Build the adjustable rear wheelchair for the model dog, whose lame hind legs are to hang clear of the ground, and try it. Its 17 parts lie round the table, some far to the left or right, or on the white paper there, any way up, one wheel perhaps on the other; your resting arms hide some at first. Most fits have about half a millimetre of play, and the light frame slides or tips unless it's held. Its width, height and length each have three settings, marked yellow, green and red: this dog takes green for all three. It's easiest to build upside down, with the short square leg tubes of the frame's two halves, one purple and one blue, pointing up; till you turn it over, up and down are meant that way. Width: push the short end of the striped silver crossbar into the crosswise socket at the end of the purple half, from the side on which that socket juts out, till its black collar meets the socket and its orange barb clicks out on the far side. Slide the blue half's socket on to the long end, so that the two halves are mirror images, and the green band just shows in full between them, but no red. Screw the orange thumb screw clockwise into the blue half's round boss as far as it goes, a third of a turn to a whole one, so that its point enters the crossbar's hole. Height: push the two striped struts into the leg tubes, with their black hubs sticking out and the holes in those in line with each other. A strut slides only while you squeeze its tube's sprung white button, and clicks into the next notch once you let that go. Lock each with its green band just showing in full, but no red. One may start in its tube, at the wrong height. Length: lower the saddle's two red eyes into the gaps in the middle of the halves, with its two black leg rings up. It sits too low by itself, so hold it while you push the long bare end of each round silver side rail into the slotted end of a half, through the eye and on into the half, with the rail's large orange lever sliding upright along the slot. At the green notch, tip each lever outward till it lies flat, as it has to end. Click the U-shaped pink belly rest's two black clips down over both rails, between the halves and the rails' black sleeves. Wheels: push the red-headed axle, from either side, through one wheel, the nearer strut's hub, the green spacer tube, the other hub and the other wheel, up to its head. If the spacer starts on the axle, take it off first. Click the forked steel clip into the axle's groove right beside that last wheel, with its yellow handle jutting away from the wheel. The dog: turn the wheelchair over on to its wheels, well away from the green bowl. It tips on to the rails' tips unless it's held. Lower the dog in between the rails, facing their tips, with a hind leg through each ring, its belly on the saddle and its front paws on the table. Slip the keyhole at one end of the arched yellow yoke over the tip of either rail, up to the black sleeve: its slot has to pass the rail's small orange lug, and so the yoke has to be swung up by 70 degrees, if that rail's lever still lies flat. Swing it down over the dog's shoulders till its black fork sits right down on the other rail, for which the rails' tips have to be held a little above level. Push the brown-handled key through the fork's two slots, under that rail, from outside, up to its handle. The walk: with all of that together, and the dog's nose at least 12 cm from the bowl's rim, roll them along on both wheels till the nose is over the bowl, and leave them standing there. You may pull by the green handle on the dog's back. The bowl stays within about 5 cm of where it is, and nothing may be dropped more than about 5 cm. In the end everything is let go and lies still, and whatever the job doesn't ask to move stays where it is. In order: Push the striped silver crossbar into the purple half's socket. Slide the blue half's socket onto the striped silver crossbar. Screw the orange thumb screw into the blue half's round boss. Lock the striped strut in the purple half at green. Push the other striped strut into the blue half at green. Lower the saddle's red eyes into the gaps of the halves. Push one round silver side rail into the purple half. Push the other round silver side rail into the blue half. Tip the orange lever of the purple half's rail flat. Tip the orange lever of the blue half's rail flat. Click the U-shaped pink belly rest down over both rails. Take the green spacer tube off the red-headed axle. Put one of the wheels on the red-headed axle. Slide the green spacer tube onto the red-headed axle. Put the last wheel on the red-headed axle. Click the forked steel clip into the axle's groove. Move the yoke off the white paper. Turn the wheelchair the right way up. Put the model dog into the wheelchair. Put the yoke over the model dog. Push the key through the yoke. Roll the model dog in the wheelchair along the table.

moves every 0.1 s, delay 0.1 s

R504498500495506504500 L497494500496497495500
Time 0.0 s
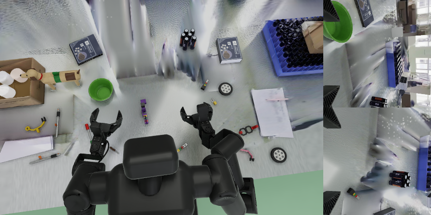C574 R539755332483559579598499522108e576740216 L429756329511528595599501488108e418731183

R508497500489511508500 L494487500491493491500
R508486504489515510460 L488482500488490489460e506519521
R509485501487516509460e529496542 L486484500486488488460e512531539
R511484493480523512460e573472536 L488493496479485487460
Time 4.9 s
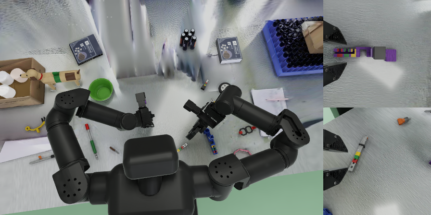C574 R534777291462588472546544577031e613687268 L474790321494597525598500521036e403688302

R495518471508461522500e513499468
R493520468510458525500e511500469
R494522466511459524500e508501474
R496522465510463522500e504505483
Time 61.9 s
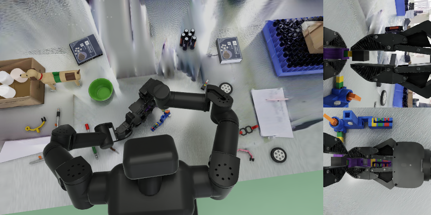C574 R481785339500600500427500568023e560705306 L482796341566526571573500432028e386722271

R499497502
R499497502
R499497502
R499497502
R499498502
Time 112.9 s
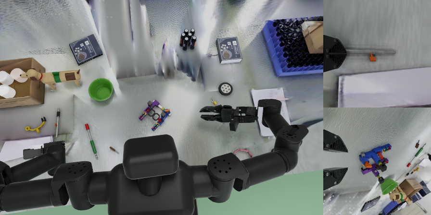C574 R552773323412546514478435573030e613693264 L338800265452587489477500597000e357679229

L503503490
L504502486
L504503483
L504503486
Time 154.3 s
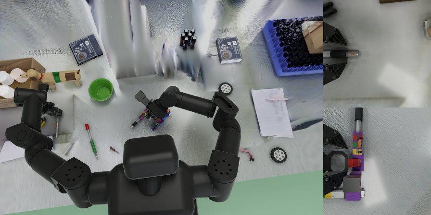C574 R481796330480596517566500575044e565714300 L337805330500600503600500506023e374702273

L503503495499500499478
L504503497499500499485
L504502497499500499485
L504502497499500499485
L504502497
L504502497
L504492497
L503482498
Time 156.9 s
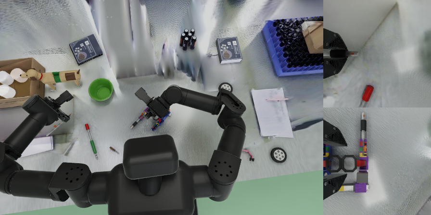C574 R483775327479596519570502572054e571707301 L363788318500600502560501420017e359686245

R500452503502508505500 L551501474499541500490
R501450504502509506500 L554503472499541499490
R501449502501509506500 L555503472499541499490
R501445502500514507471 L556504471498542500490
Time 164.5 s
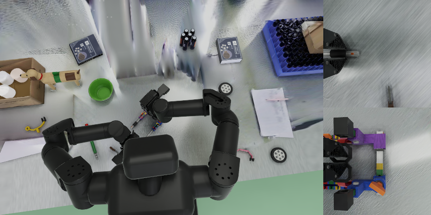C574 R486794326501600499575499433011e560707304 L462805278501600500424501565017e386719274

L500499504
L499499503
L499499503
hold
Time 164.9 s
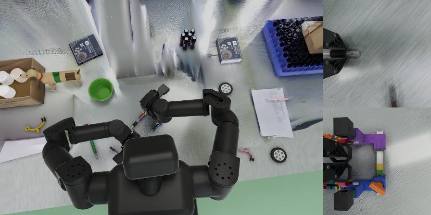C574 R486794326501600499575499433011e560707304 L462805279501600500424501565017e386719275

hold
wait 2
L505500506
L511500513
L514499516500500501490
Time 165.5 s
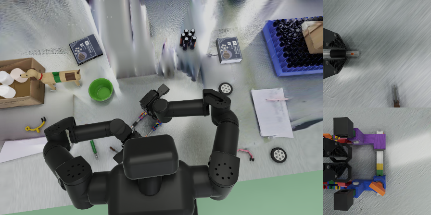C574 R486794326501600499575499433011e560707304 L464804281501600500424501566017e388719277

L513499516
L513499516
L513499516
L510499514
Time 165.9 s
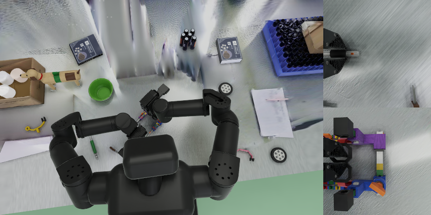C574 R486794326501600500575499433011e560707304 L469804288500600499425500566017e394720282

L508499511
L507500509
L508500508
L508500508
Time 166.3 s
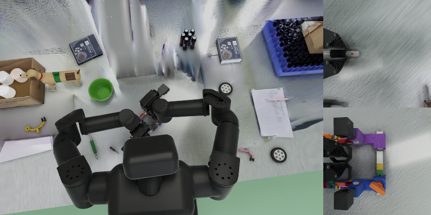C574 R486794326501600500575499433011e560707304 L472804292500600500424500566017e398719284

L507500508
L507500507
L506500506
L505500505
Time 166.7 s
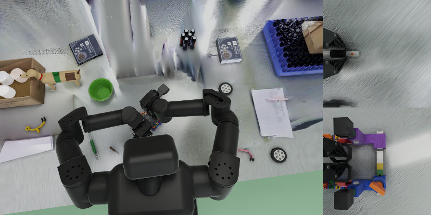C574 R486794326501600500575499433011e560707304 L475804295500600500424500566017e401719286

L505500505
L505500505
L505500505
L504500503
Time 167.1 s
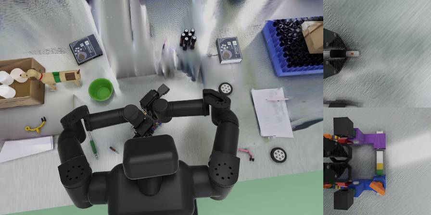C574 R486794326501600500575499433011e560707304 L477804297500600500424500566017e403719288

L502500501
hold
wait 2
L499501499
L498501498501500499490
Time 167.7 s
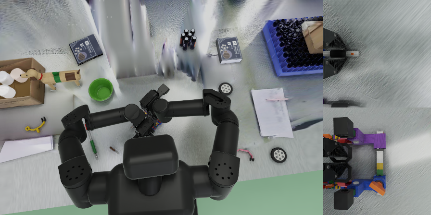C574 R486794326501600499575499433011e560707305 L477804297500600500424500566017e403719288

L498501498
L499501498
hold
hold
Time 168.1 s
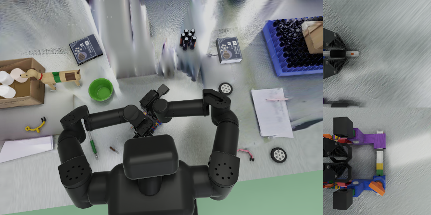C574 R485794326501600499575499433011e560707305 L477804297501600501424500565017e402719287

hold
L499501498
L498501498500500499490
L499501498
L499501498
L499501499
L499501499
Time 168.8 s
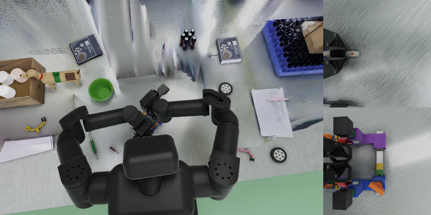C574 R485794326501600500575499433011e560707305 L476804297502600501424501566017e401719287

L499501498
L499501498
L499501499
L499501499
L499501498
L499501499
L499501499
L499501499
L499501499
L499501498
L499501498
L499501499
L499501499
L499501499
L499501499
L499501499
L499501499
L499501499
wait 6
L499501498
L499501498
L499501498
L499501498
L499501498
L499501498
L499501498
L499501498
L499501498
L499501498
L499501498
L499501498
L499501498
L499501498
L499501498
L499501498
L499501498
L499501498
L499501498
L499501498
L499501498
L499501499
L499501499
L499501498
L499501498
L499501499
L499501499
L499501498
L499501498
L499501499
L499501498
L499501498
L499501498
L499501498
L499501498
L499501498
L499501498
L499501498
L499501498
L499501499
L499501499
L499501498
L499501498
L499501498
L499501498
L498501498
L498501497
L498501497
L498501498
L499501498
L499501498
L499501498
L499501498
L499501498
L499501498
L499501498
L499501498
L499501498
L499501498
L499501498
L499501498500500500514
L499501498500500500508
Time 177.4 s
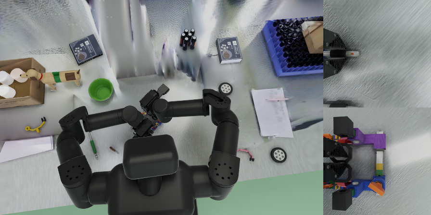C574 R486794326501600499575499433011e560707305 L476805296502600501424501566021e401720286

L499501499500500500506
L501498502
L501498502
L502498502
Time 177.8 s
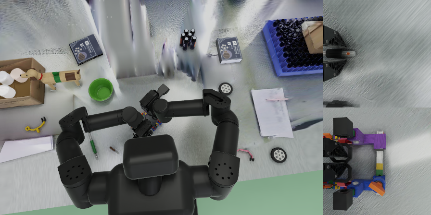C574 R486794326501600499575499433011e560707305 L475805295502600500425501566024e400719286

L502498502
L502498502
L502488503
L503478503
L502468506
L501463506
L486471512503499492500
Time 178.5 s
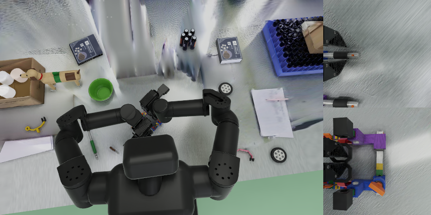C574 R486794326501600499575499433011e560707305 L475793295504600500425503566024e393715283

L471481517505498485500
L457486518506496480500
L471489509504498485500
L470491509504498486500
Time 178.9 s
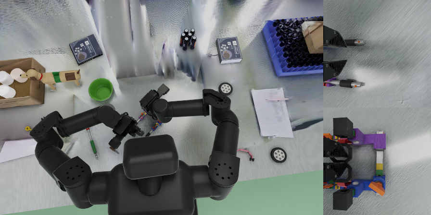C574 R486794326501600499575499433011e560707305 L462789300524597506424515564024e378708272

L480492507503500485500
L467494512503496485500
L473492511503498484500
L462493513504497483500
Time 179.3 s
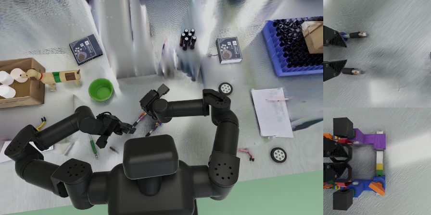C574 R486794326501600499575499433011e560707305 L452786304547588510429530564024e365699256

L472492510503498484500
L462493514503498481500
L475492512503499483500
L457494515504497481500
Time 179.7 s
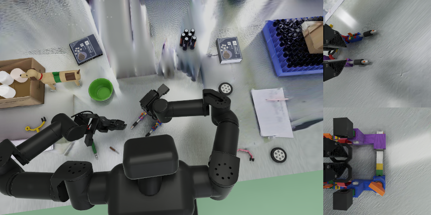C574 R486794326501600499575499433011e560707305 L440783309568572515438545564024e359691244

L460483519506499469500
L444488522506498470500
L458487517505499474500
L468486514505500478500
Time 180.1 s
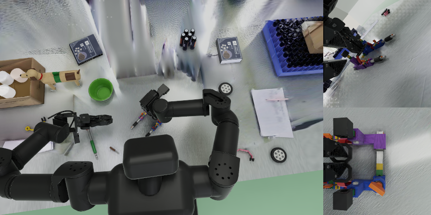C574 R486794326501600499575499433011e561707305 L424774316593533519464563569024e360693242

R503499501500495500490 L483492508503500488500
R505497501500490500490 L494501504
R508497502501483500490 L500499502
R509497502501477500490 L501498502
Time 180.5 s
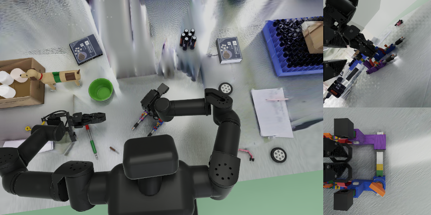C574 R488793326501600499586499449011e564704305 L420772318595523519470565570024e361697244

R511498502501475500490 L501498502
R511499503501475500490 L501498502
R511500502500475499490 L501498502
R510500502500474499490 L501498502
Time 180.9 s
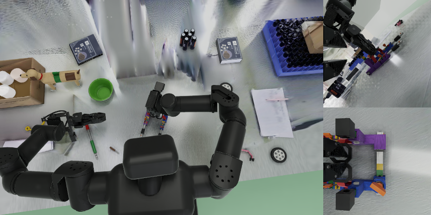C574 R491793325501600499598499480011e567700306 L420772318595522519471565570024e361698244

R507501502501479500490 L501498502
R506502501501484500490 L501498501
R503502500500491500514 L500498501
R501500501500498500512
